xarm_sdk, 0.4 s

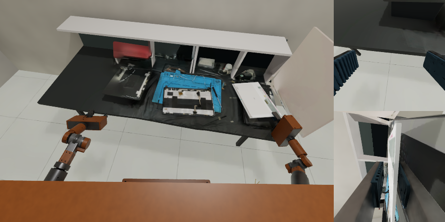R 568 -616 72, 98 4 -18, -18 -6 -98, 17. L 548 396 77, 77 1 -64, -1 -100 -3, 88. Base. Camera 62 3 837, 57 0 -82, 1 -100 1
right.set_servo_cartesian([568.1, -616.4, 72.5, -100.7, -2.9, -87.1])
right.set_gripper_position(166)
left.set_servo_cartesian([547.9, 396.2, 77.4, -177.4, -50.5, -2.3])
left.set_gripper_position(850)
base.move(0.0, 0.0, 0.0)

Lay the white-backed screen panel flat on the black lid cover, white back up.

right.set_servo_cartesian([566.6, -616.6, 73.9, -99.2, -2.9, -87.1])
right.set_gripper_position(0)
left.set_servo_cartesian([548.1, 396.3, 77.7, -177.4, -50.5, -2.3])
base.move(-0.1, 0.0, 0.0)
